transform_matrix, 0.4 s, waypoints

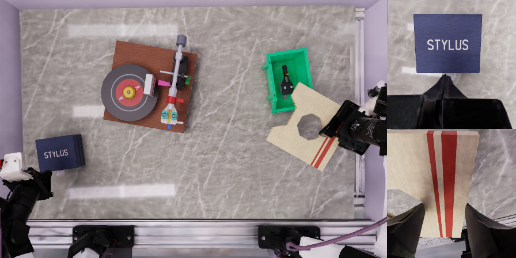R 337 -382 140, 12 -4 -99, -50 -87 -2, 56. L 233 428 123, 64 9 -77, 13 -99 0, 0. Camera 359 1 856, 0 1 -100, 0 -100 -1
right matrix: 0.859 -0.499 0.118 0.337 -0.497 -0.866 -0.043 -0.382 0.124 -0.022 -0.992 0.140; gripper: 0.056
left matrix: 0.759 0.135 0.637 0.233 0.105 -0.991 0.085 0.428 0.643 0.002 -0.766 0.123; gripper: 0.000

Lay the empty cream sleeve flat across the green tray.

right matrix: 0.419 -0.906 0.057 0.404 -0.903 -0.422 -0.083 -0.332 0.100 -0.017 -0.995 0.139; gripper: 0.016
